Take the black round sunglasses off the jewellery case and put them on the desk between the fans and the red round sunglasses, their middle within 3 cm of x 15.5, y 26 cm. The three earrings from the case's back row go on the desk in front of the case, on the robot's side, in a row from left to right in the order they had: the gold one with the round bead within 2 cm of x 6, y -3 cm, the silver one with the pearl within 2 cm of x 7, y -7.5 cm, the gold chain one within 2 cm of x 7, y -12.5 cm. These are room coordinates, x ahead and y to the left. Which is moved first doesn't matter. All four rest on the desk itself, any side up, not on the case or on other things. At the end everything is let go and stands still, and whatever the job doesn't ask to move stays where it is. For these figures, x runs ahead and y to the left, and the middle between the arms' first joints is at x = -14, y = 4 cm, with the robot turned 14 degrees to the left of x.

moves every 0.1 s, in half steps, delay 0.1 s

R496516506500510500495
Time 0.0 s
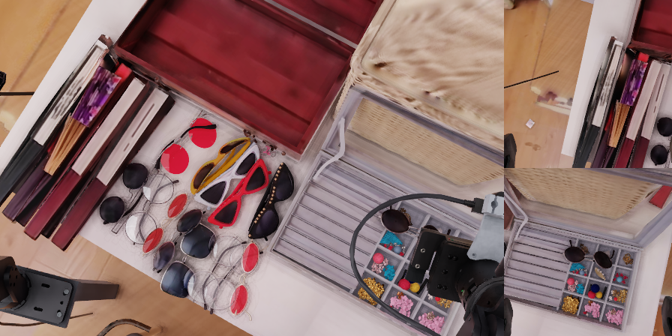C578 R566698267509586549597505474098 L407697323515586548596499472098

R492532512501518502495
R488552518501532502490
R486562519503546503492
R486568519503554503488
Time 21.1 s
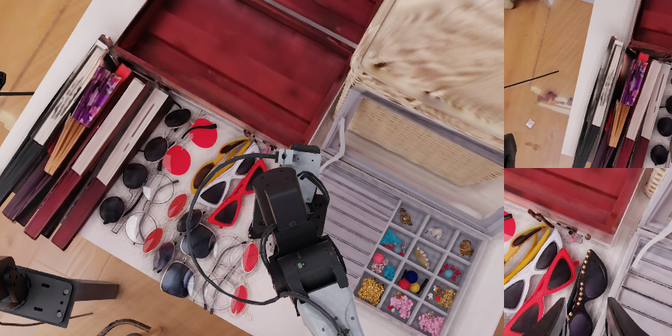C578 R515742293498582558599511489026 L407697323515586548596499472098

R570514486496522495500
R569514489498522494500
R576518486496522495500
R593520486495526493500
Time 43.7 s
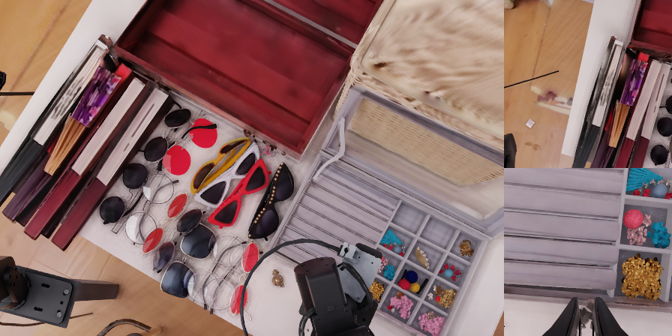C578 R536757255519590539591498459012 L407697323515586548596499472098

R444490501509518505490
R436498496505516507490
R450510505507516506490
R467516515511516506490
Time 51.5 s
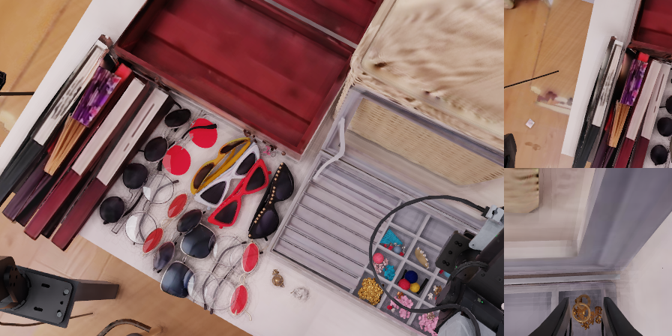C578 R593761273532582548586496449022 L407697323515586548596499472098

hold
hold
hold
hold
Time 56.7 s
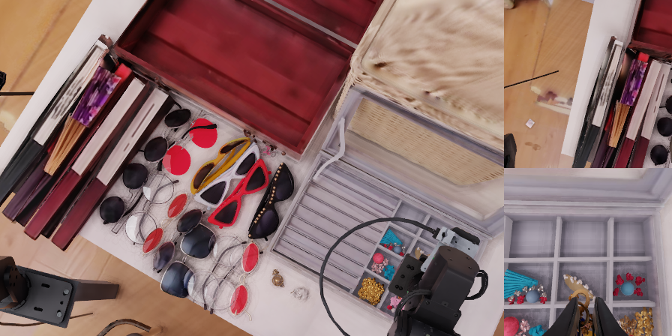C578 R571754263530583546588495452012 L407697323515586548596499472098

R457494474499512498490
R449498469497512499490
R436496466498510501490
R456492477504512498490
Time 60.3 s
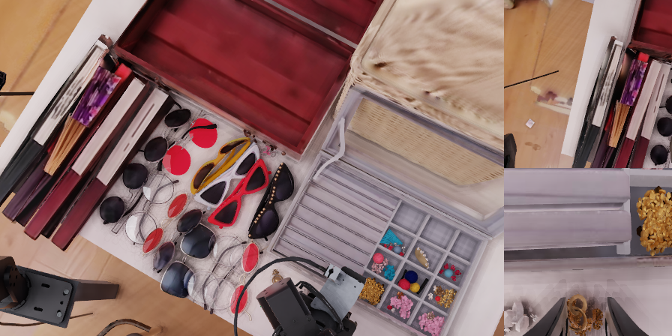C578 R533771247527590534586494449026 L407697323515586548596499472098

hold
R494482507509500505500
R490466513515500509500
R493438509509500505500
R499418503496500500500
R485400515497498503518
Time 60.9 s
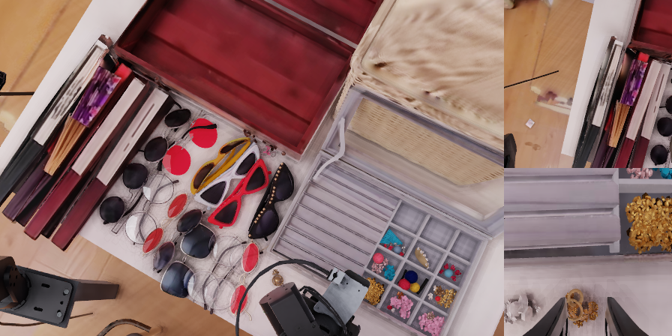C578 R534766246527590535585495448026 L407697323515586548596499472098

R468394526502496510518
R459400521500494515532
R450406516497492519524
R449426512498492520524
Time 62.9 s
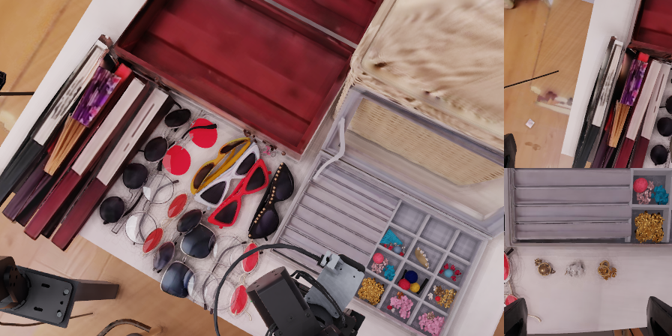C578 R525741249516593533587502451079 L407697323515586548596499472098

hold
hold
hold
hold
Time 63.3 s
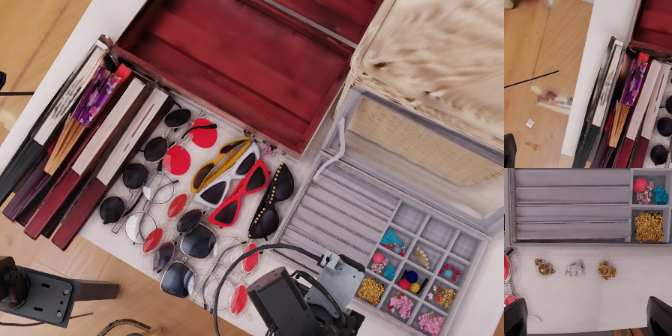C578 R525741249516593533587502451079 L407697323515586548596499472098

hold
hold
hold
hold
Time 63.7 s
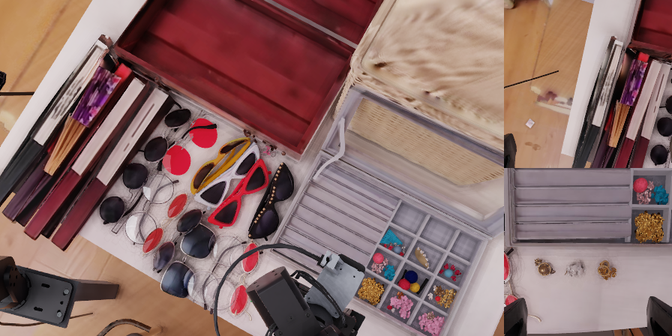C578 R525741249516593533587502451079 L407697323515586548596499472098

done
